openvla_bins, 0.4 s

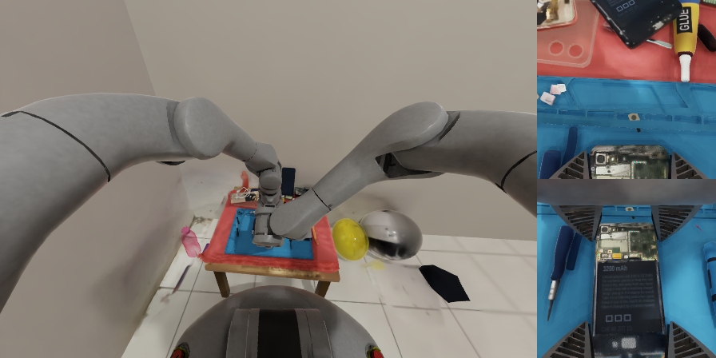R 5 248 753, 2 41 91, 100 3 -3, 63. L 7 184 841, 0 62 79, 100 3 -2, 64. Base. Camera 668, 0 -81 -59

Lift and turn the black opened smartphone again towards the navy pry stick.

128 128 128 128 128 129 156 127 128 129 129 129 128 168 128 128 128
